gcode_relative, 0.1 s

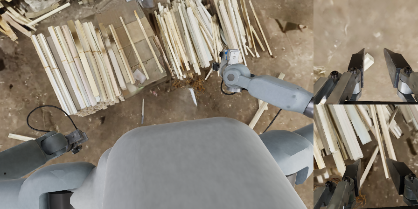R 422 -336 183, 47 -10 -88, -19 -98 1, 38. L 113 420 116, -2 4 -100, -92 -40 0, 27. Camera 96 22 1206, 15 -2 -99, -13 -99 0

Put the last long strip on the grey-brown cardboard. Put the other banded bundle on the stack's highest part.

T1 G91 G1 X-14.2 Y-25.1 Z1.3 A-0.2 B0.3 C-2.4 S40.6
T2 G91 G1 X2.9 Y28.8 Z-1.5 A2.1 B0.6 C-4.7 S34.1
